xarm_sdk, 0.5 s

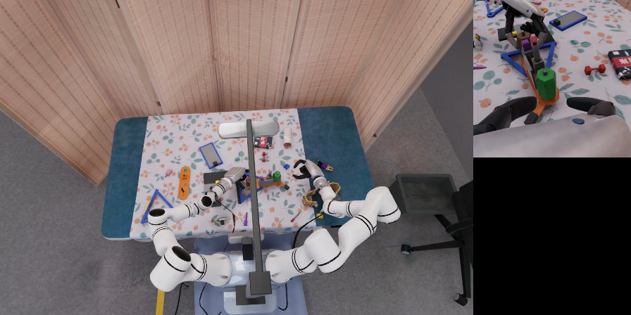R 431 -262 137, 22 82 -52, 96 -28 -4, 35, tips -9 95 124, -21 123 149, -26 82 95, -39 82 75, -56 86 66. L 417 -45 64, -33 -80 -50, 93 -37 -1, 40, tips 17 91 120, 37 131 141, 39 81 90, 54 82 79, 65 87 60. Camera -110 31 1359, 46 -1 -89, -7 -100 -2
right.set_servo_cartesian([430.8, -261.8, 136.8, -175.3, -58.5, 69.6])
right.set_gripper_position(293)
right.move_thumb(-8.6, 94.8, 123.6)
right.move_index(-21.5, 123.2, 149.0)
right.move_middle(-26.5, 81.8, 94.8)
right.move_ring(-39.4, 82.2, 75.4)
right.move_little(-56.5, 86.4, 66.4)
left.set_servo_cartesian([417.4, -44.6, 64.4, -179.1, 60.0, 68.9])
left.set_gripper_position(333)
left.move_thumb(17.1, 90.8, 119.8)
left.move_index(37.5, 131.2, 141.0)
left.move_middle(38.9, 81.3, 89.9)
left.move_ring(54.2, 82.1, 78.6)
left.move_little(65.0, 87.1, 60.2)

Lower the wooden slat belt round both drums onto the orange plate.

right.set_servo_cartesian([424.4, -318.7, 181.2, -171.0, -41.5, 77.5])
right.set_gripper_position(228)
right.move_thumb(-8.1, 96.4, 121.1)
right.move_index(-21.5, 119.7, 148.1)
left.set_servo_cartesian([431.8, -11.6, 86.0, -179.2, 60.0, 69.3])
left.set_gripper_position(438)
left.move_thumb(17.7, 89.6, 121.4)
left.move_index(37.3, 133.9, 141.4)
